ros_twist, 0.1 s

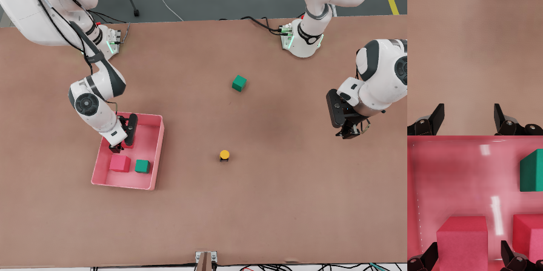R 507 -340 58, 0 -2 -100, 99 -11 0, 85. L 524 502 211, 0 0 -100, -100 -2 0, 70. Camera 849 24 1054, -33 -1 -94, 2 100 -2

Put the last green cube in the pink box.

right_twist: {linear: {x: -0.044, y: 0.079, z: 0.218}, angular: {x: 0.02, y: 0.01, z: -0.15}}
right_gripper: {position: 0.086}
left_twist: {linear: {x: 0.000, y: 0.000, z: 0.000}, angular: {x: 0.00, y: 0.00, z: 0.00}}
left_gripper: {position: 0.070}
